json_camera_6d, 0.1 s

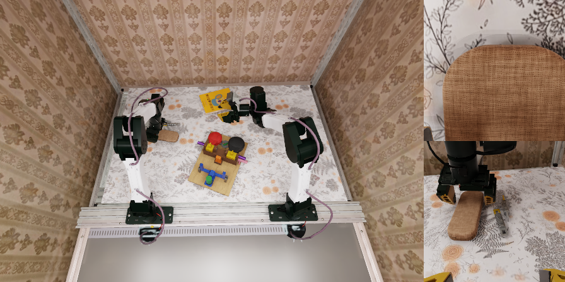R 40 -139 970, -97 0 25, 12 -88 46, 47. L -298 -41 1107, -23 45 86, 18 -85 49, 75. Camera 958, -3 -49 -87
{"right": {"position": [0.040, -0.139, 0.970], "rotation": [-0.215, -0.478, -0.852, 0.120, -0.878, 0.462], "gripper": 0.047}, "left": {"position": [-0.298, -0.041, 1.107], "rotation": [-0.958, -0.264, -0.115, 0.177, -0.854, 0.489], "gripper": 0.075}}

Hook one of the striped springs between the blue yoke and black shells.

{"right": {"position": [0.040, -0.139, 0.969], "rotation": [-0.215, -0.477, -0.852, 0.121, -0.879, 0.462], "gripper": 0.048}, "left": {"position": [-0.299, -0.045, 1.101], "rotation": [-0.956, -0.266, -0.124, 0.177, -0.859, 0.480], "gripper": 0.076}}
